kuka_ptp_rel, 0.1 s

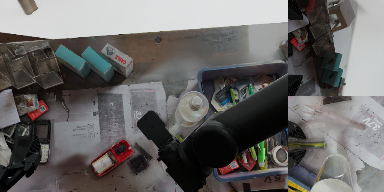R joints -74 -18 130 -114 -132 10 -74, 198 -76 33, 15 -20 -97, 58 -77 25, 19. L joints 55 13 26 -135 15 22 -26, 272 327 151, 79 -23 -56, -27 -96 3, 105. Camera 170 44 916, 20 -2 -98, -8 -100 0

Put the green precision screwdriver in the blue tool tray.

R: PTP_REL {A1 0.11, A2 0.04, A3 0.15, A4 0.39, A5 0.21, A6 0.09, A7 0.38}
R: GRIP(18.1)
